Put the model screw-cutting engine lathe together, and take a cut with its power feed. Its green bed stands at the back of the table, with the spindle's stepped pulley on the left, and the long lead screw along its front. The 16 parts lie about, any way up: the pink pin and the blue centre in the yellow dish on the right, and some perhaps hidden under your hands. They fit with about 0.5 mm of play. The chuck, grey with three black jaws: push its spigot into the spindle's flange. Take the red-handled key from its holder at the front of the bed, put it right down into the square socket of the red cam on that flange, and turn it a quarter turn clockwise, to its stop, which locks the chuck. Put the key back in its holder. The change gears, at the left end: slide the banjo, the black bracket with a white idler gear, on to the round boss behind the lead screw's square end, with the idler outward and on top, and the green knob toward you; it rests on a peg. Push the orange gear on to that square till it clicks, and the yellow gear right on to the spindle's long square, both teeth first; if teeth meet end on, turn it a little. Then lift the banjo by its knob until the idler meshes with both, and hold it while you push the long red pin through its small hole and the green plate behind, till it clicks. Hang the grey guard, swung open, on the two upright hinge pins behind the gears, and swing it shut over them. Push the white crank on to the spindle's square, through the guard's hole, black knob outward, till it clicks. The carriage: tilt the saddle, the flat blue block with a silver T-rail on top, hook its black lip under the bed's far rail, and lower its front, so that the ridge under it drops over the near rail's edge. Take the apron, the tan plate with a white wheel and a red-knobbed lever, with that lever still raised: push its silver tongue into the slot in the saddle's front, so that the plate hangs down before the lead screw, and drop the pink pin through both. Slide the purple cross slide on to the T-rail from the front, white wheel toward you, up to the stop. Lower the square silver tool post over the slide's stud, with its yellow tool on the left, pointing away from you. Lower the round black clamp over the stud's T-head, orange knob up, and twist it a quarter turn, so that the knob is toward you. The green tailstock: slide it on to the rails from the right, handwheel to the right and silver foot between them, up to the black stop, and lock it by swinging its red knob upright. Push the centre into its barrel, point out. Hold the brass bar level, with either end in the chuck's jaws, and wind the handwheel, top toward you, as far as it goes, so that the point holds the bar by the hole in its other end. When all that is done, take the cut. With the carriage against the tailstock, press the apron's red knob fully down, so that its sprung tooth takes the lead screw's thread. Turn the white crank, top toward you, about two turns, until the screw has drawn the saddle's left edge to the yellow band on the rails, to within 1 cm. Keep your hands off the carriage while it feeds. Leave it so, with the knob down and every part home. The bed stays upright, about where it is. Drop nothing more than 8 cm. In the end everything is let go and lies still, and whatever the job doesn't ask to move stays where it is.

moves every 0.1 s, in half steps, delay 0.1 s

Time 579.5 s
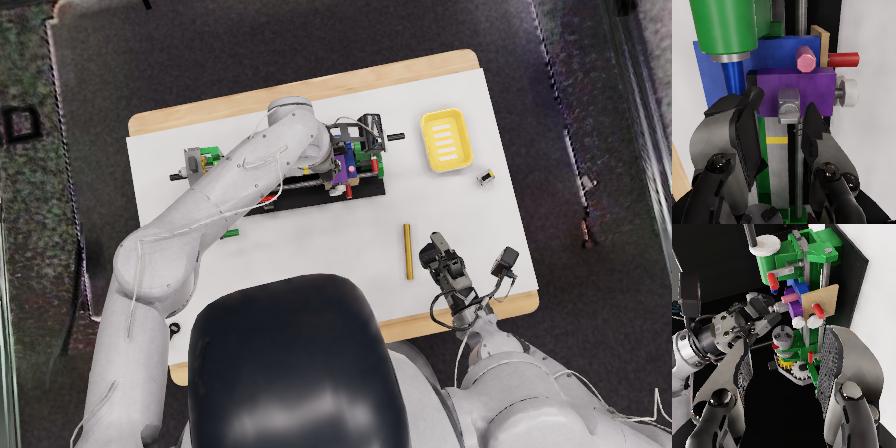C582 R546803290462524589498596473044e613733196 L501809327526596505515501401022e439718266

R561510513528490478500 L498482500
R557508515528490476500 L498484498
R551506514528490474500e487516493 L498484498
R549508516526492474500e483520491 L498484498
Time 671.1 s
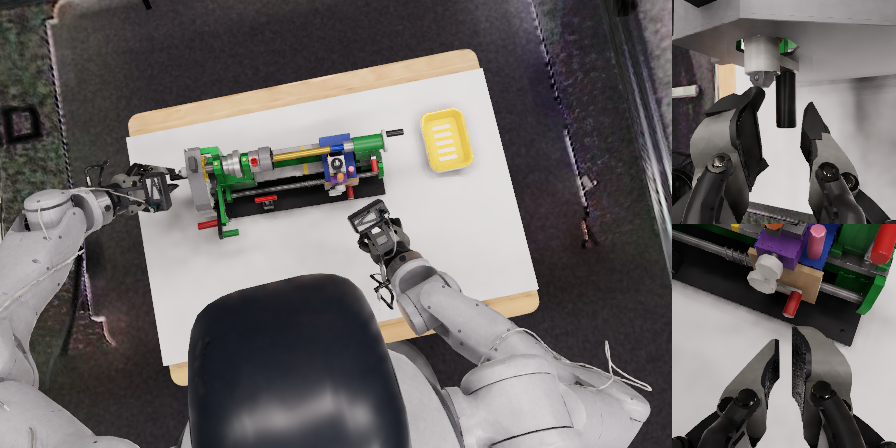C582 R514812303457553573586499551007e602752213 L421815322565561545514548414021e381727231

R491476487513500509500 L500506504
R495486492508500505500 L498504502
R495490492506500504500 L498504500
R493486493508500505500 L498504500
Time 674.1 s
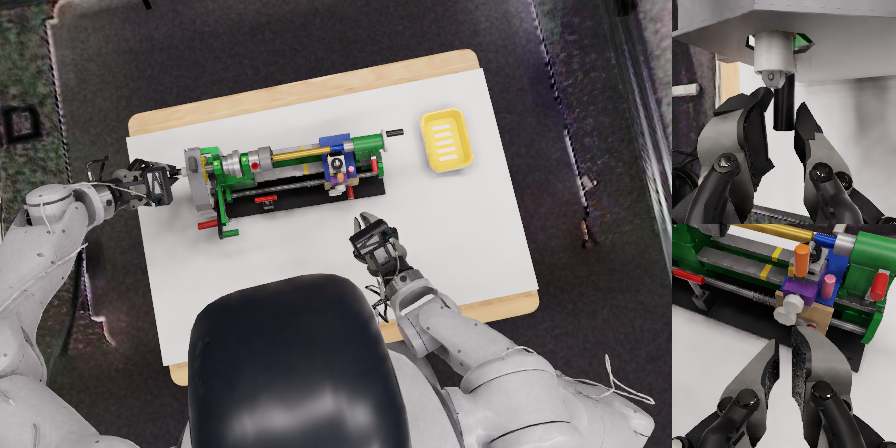C582 R511803300452534581586500551007e603751208 L421816324565562545515548414012e384728234

L499492512
L499490512
L499490512
L499488512
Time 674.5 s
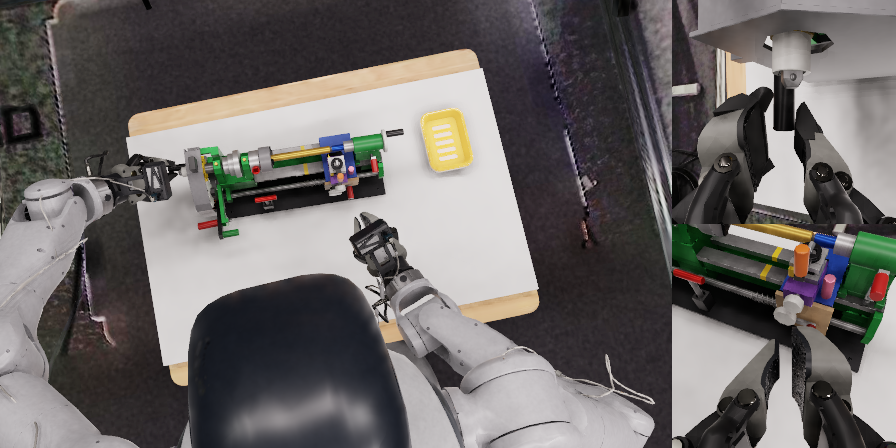C582 R511803300452534581586500551007e603751208 L421815326564562545515548414012e384728235

L499486512
L499486510
L499484508
L499482508
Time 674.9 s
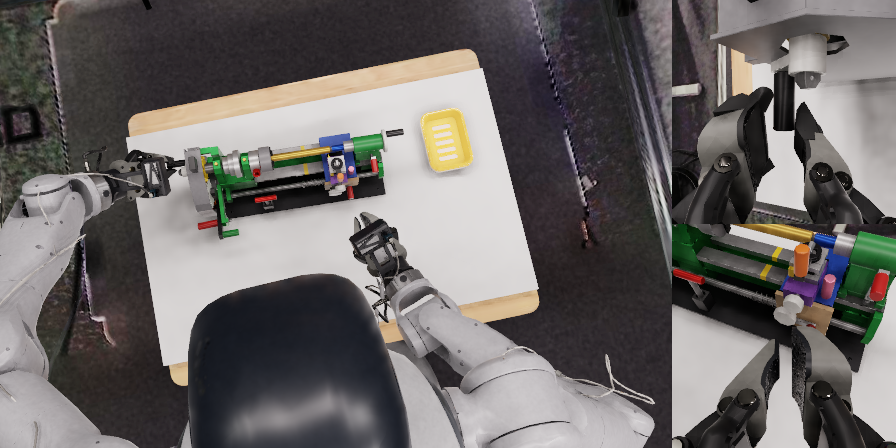C582 R511803300452534581586500551007e603751208 L420813328564562545514548413012e384727236

L499482508
L500484504
L500482502
L500482502
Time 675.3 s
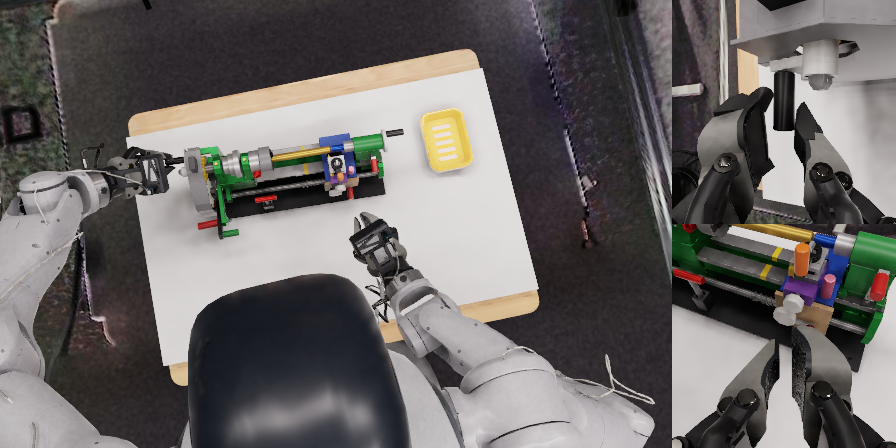C582 R511803300452534581586500551007e603751208 L420810329564562545514548414012e383726236

L500484500
L500484498
L500484498
L500486496
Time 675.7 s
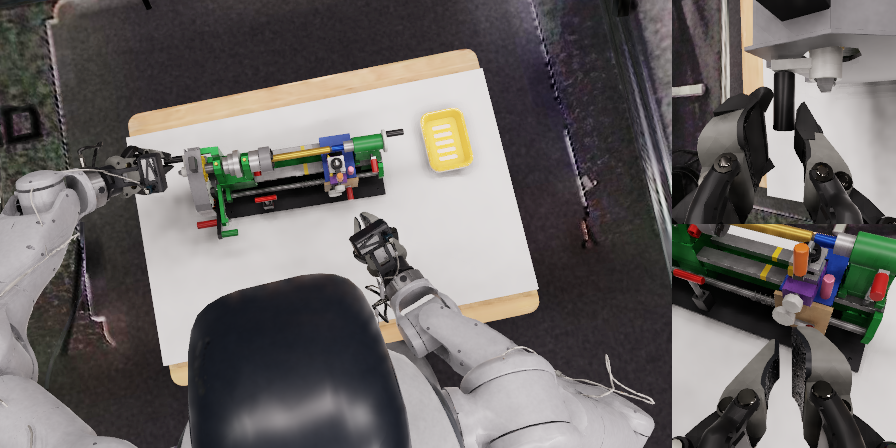C582 R511803300452534581586500551007e603751208 L420807328564562545514548414012e382724234

L502486494
L502486494
L503486492
L503488490
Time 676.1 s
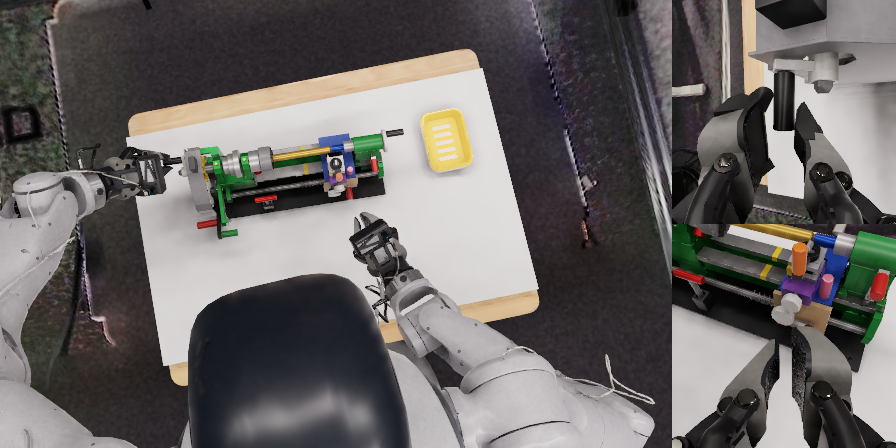C582 R511803300452534581586500551007e603751208 L420805327564562545514548414012e380723232

L503488490
L503490490
L503492490
L503492490
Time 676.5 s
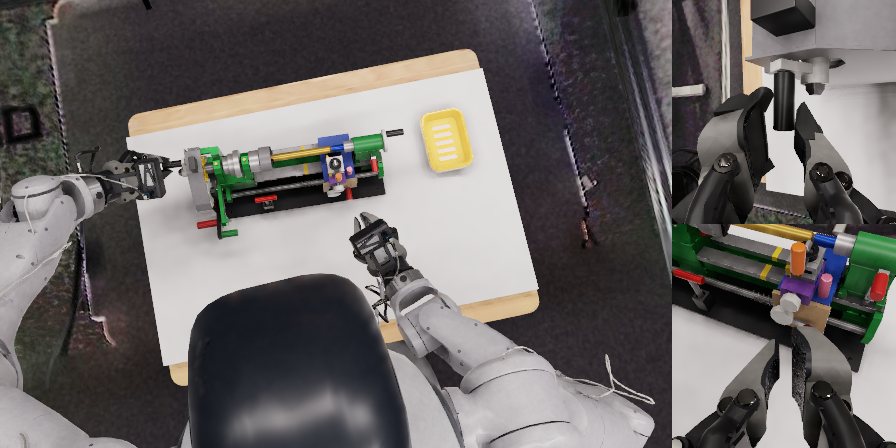C582 R511803300452534581586500551007e603751208 L421804325564562545514548414012e378721230

L503494488
L503494486
L503496488
L503498488
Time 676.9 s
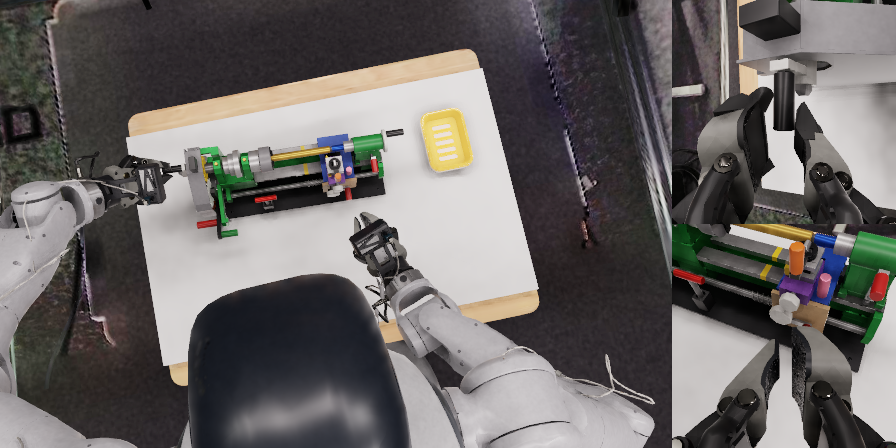C582 R511803300452534581586500551007e603751208 L421803322564562545514548414012e376720228

L503498488
L503500488
L503502490
L503502488
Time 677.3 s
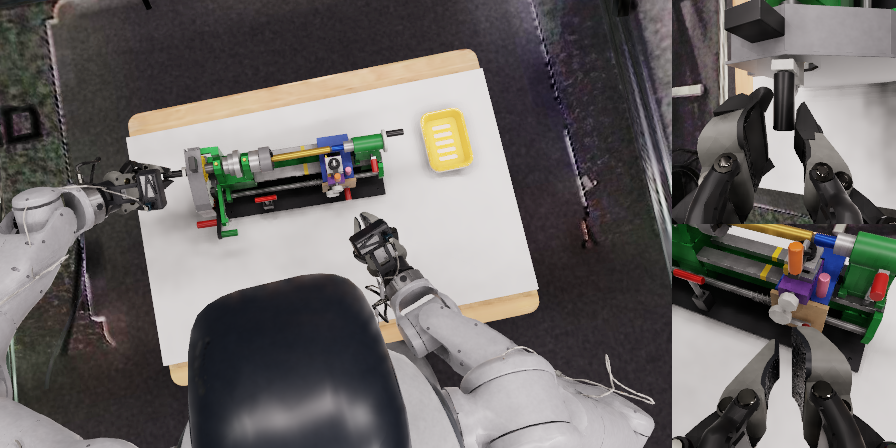C582 R511803300452534581586500551007e603751208 L421803320564562545514548414012e375720226

L503502488
L503506488
L503508490
L503508488
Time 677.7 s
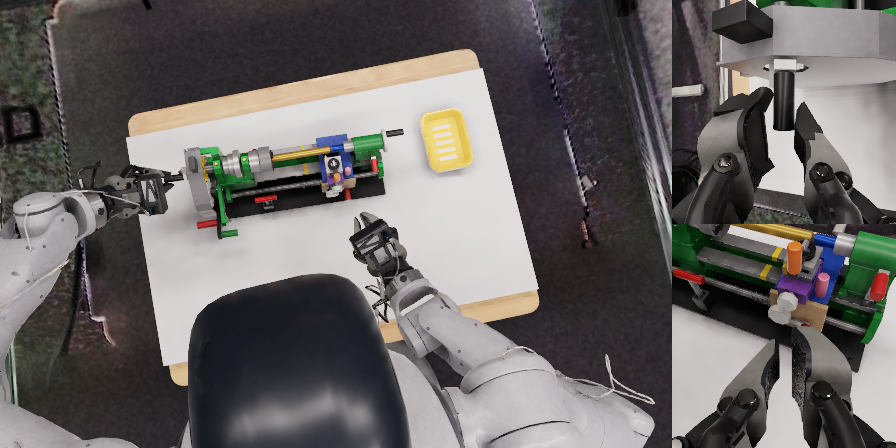C582 R511803300452534581586500551007e603751208 L422804318564562546514549414012e375720225

L503512488
L503514488
L503514490
L503514492
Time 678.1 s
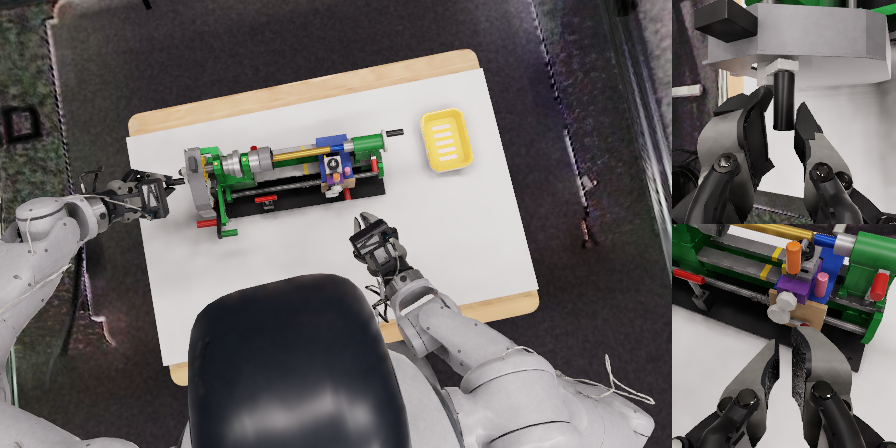C582 R511803300452534581586500551007e603751208 L422806317564561546515549414012e375721224

L502516494
L502514496
L502514498
L502514500
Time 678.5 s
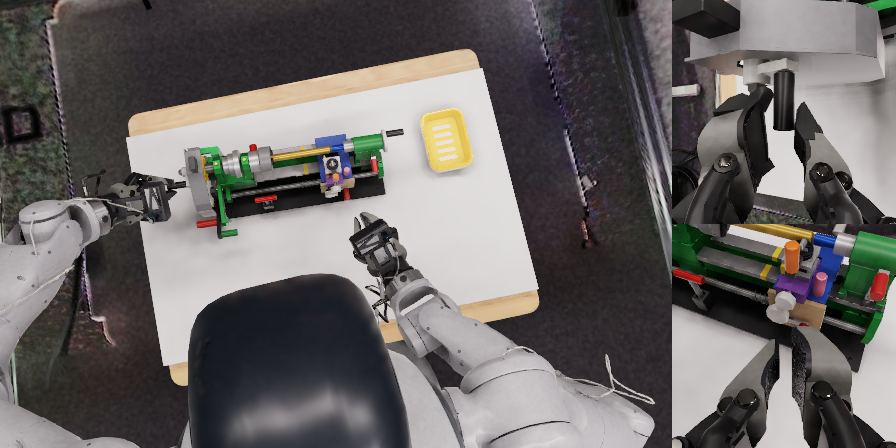C582 R511803300452534581586500551007e603751208 L422809316564562545514548414012e375722224

L502514500
L500512502
L500514504
L502514504
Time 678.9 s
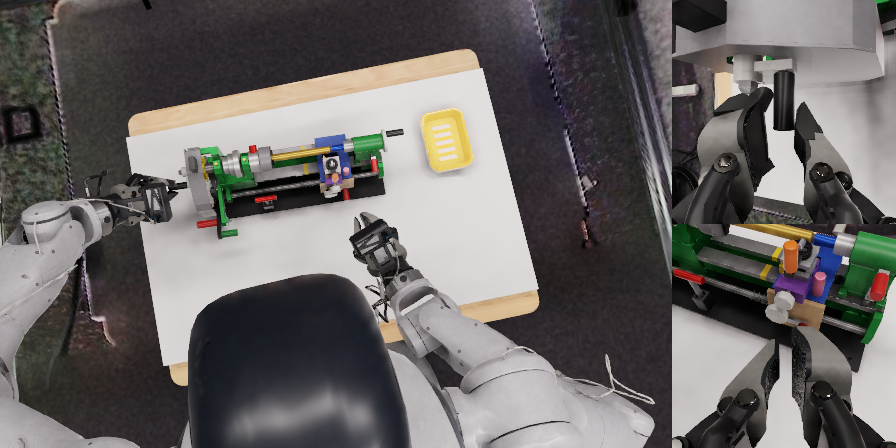C582 R511803300452534581586500551007e603751208 L422811316564562545514548414012e376723225

L502512506
L500512506
L500510506
L499510508
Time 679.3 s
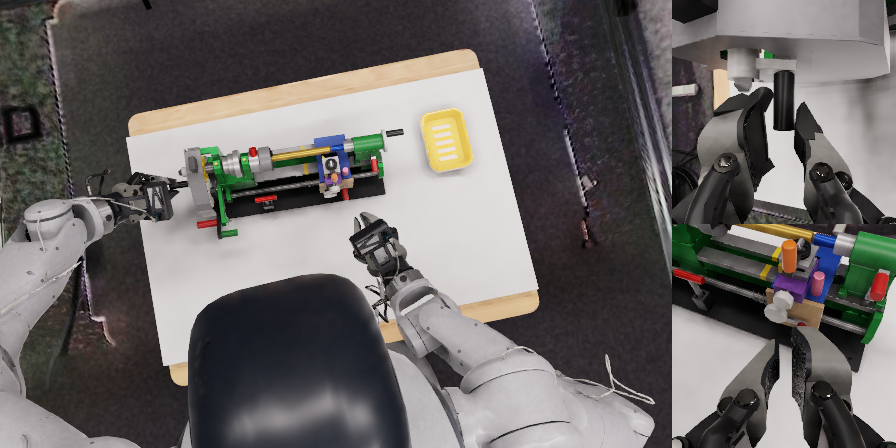C582 R511803300452534581586500551007e603751208 L422814317564562545515548414012e378725227

L499510510
L499508510
L499506510
L499506512
